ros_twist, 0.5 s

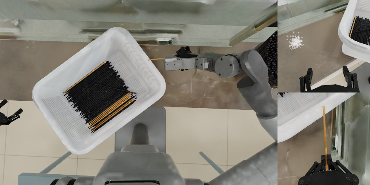R 460 -141 191, 30 43 -85, 93 8 37, 5. L 252 543 167, 71 -39 -59, -46 -89 4, 72. Camera 295 -6 837, 3 2 -100, 1 -100 -2

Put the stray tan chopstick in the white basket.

right_twist: {linear: {x: -0.243, y: 0.233, z: 0.297}, angular: {x: -0.23, y: -1.07, z: 1.24}}
right_gripper: {position: 0.000}
left_twist: {linear: {x: 0.000, y: 0.000, z: 0.000}, angular: {x: 0.00, y: 0.00, z: 0.00}}
left_gripper: {position: 0.072}
